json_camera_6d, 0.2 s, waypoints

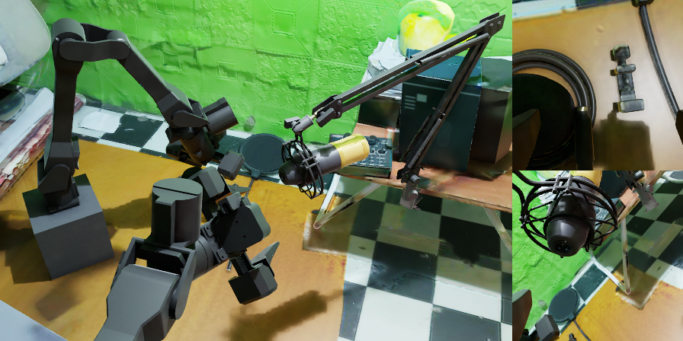R 2 71 766, 58 -25 77, 47 88 -7, 85. L -105 -2 1274, 21 45 87, 87 32 -38, 76. Camera 927, 0 -76 -64
{"right": {"position": [0.002, 0.071, 0.766], "rotation": [0.661, -0.405, -0.631, 0.470, 0.880, -0.072], "gripper": 0.085}, "left": {"position": [-0.105, -0.002, 1.274], "rotation": [0.451, -0.830, 0.327, 0.868, 0.322, -0.378], "gripper": 0.076}}

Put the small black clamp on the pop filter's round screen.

{"right": {"position": [0.002, 0.072, 0.766], "rotation": [0.662, -0.408, -0.629, 0.471, 0.879, -0.075], "gripper": 0.086}, "left": {"position": [-0.080, 0.010, 1.272], "rotation": [0.353, -0.816, 0.458, 0.930, 0.254, -0.264], "gripper": 0.067}}
